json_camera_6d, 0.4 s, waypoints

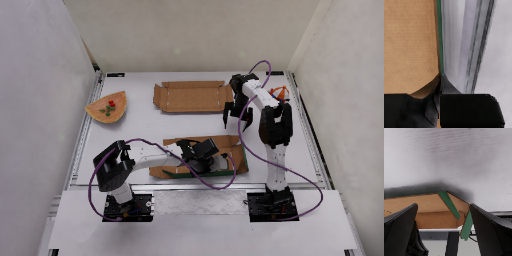R 206 -5 1024, -6 65 76, 97 20 -10, 83. L 37 200 933, 39 47 79, 6 85 -53, 2. Camera 937, -1 -51 -86
{"right": {"position": [0.206, -0.005, 1.024], "rotation": [0.215, -0.735, 0.643, 0.975, 0.199, -0.099], "gripper": 0.083}, "left": {"position": [0.037, 0.200, 0.933], "rotation": [0.918, -0.253, -0.304, 0.058, 0.846, -0.530], "gripper": 0.002}}

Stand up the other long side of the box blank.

{"right": {"position": [0.209, 0.017, 1.048], "rotation": [0.215, -0.751, 0.624, 0.975, 0.203, -0.091], "gripper": 0.083}, "left": {"position": [0.037, 0.200, 0.933], "rotation": [0.918, -0.253, -0.304, 0.057, 0.845, -0.532], "gripper": 0.000}}
